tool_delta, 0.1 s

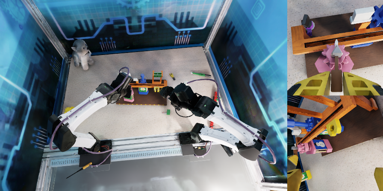R 113 760 390, -48 67 57, 66 70 -27, 84. L -118 789 456, 15 81 57, 98 -3 -21, 12. Camera 982, -2 89 47, 100 2 0

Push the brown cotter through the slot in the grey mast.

R500500500500500500501 L501494494511499492498
